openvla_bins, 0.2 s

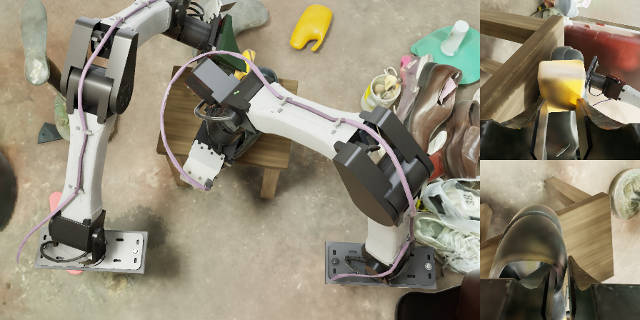R -62 -40 999, -42 40 81, -86 -47 -21, 13. L -1 -193 1068, 88 31 35, 42 -18 -89, 30. Camera 1292, 0 -30 -95

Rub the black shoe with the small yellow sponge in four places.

129 127 129 128 129 129 0 138 112 135 128 128 133 52
